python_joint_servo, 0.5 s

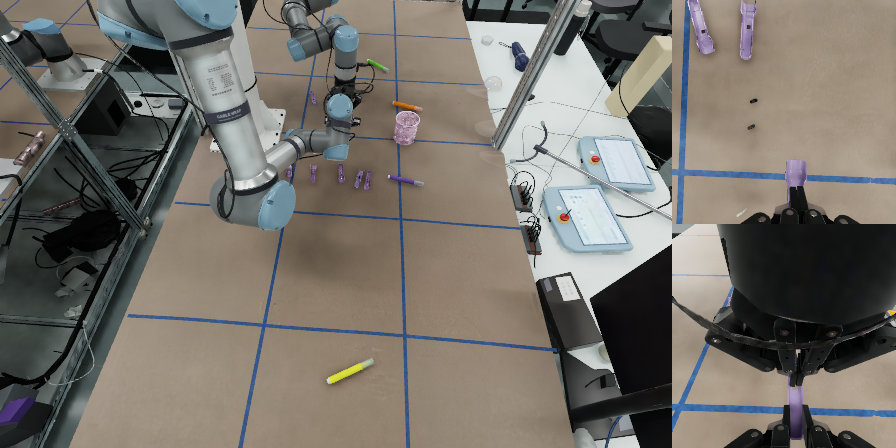R joints 27 -62 86 -30 116 -3, 377 -32 83, 1 64 -76, 100 -1 0, 16. L joints -25 -139 -91 -83 -107 -162, 377 11 94, 0 1 -100, 100 -1 0, 4. Camera 419 -1125 1005, -3 56 -83, 100 7 1
right.servo_j([0.475, -1.082, 1.504, -0.524, 2.023, -0.059])
right.gripper.move(0.016)
left.servo_j([-0.430, -2.422, -1.595, -1.452, -1.866, -2.835])
left.gripper.move(0.004)

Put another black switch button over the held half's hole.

right.gripper.move(0.000)
left.servo_j([-0.427, -2.425, -1.581, -1.465, -1.864, -2.839])
left.gripper.move(0.000)
